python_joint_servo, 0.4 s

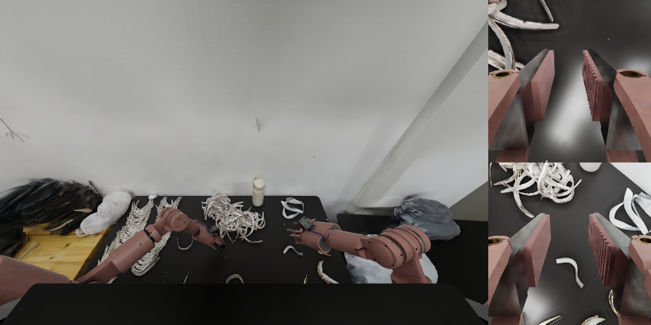R joints -107 101 80 -145 -1 90 -24, 366 -191 278, 55 25 -80, 61 -77 18, 29. L joints -95 -110 112 -80 -14 67 27, 397 105 71, 6 -50 -86, -87 -46 20, 21. Torso joints 270. Base. Camera 56 0 884, 75 0 -66, 0 -100 0
right.servo_j([-1.864, 1.761, 1.402, -2.535, -0.009, 1.568, -0.411])
right.gripper.move(0.029)
left.servo_j([-1.662, -1.915, 1.957, -1.399, -0.245, 1.161, 0.468])
left.gripper.move(0.021)
torso.move(0.270)
base.move(0.000, 0.000, 0.000)

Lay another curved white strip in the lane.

right.gripper.move(0.030)
left.servo_j([-1.549, -1.967, 1.846, -1.489, -0.155, 0.969, 0.272])
left.gripper.move(0.022)
base.move(0.000, 0.000, 0.001)
